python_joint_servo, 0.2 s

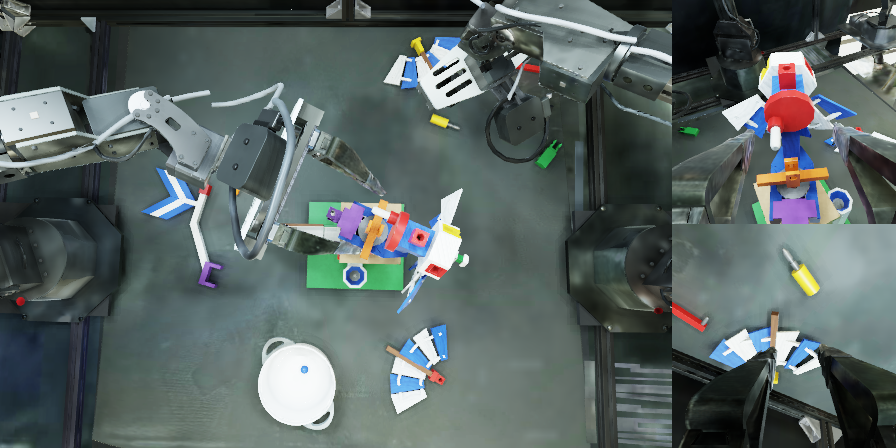R joints -39 9 13 -5 64 -159, 266 -163 103, 10 0 -100, -53 85 -5, 28. L joints 24 -3 23 91 -44 -75, 47 -23 279, -36 -89 -27, -92 38 -3, 56. Camera 2 -4 694, 9 2 -100, 1 -100 -2
right.servo_j([-0.688, 0.158, 0.226, -0.080, 1.121, -2.768])
right.gripper.move(0.028)
left.servo_j([0.413, -0.053, 0.403, 1.586, -0.768, -1.318])
left.gripper.move(0.056)

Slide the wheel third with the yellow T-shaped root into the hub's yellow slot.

right.servo_j([-0.793, 0.292, 0.159, -0.012, 1.088, -2.812])
right.gripper.move(0.027)
